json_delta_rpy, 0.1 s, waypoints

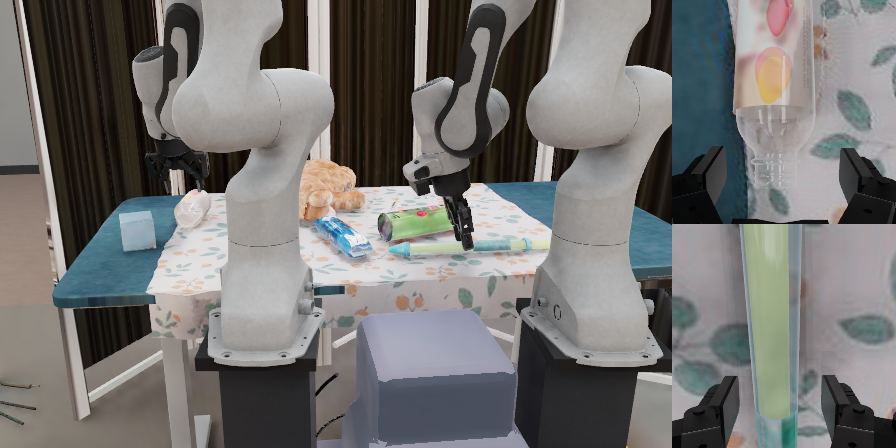R 324 -122 35, 3 -26 -97, 99 11 1, 46. L 467 497 114, 41 -2 -91, 0 -100 2, 63. Camera -906 119 458, 95 2 -30, 2 -100 -1

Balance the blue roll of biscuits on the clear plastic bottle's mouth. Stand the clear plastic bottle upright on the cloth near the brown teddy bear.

{"right": {"position": {"x": 8.0, "y": -0.7, "z": -1.5}, "rotation": {"roll": -0.2, "pitch": 0.2, "yaw": 0.5}, "grip": 1.00}, "left": {"position": {"x": -6.4, "y": 6.1, "z": 4.2}, "rotation": {"roll": 0.9, "pitch": -0.6, "yaw": 0.2}}}
